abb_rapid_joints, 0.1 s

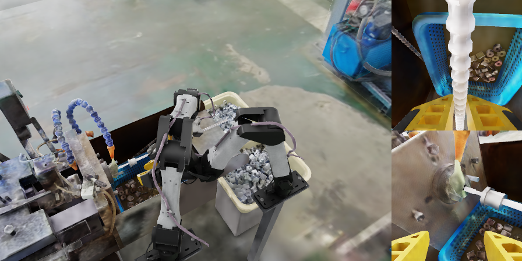R joints 62 108 45 45 13 24, 262 186 124, 63 72 -31, 63 -70 -34, 52. L joints -39 123 100 -71 -19 50, 342 27 93, 15 30 -94, -99 1 -16, 10. Camera -367 354 1105, 55 -33 -77, -51 -86 1
T_ROB_R: MoveAbsJ [61.9,108.5,44.7,45.1,12.7,24.5], vmax, fine, tool0;
T_ROB_R: g_MoveTo 51.9;
T_ROB_L: MoveAbsJ [-38.7,122.6,99.6,-71.3,-18.9,49.7], vmax, fine, tool0;
T_ROB_L: g_MoveTo 10.0;

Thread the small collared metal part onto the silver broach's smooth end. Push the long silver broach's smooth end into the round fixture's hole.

T_ROB_R: g_MoveTo 51.3;
T_ROB_L: MoveAbsJ [-38.7,122.6,99.6,-71.3,-19.0,49.7], vmax, fine, tool0;
T_ROB_L: g_MoveTo 0.0;
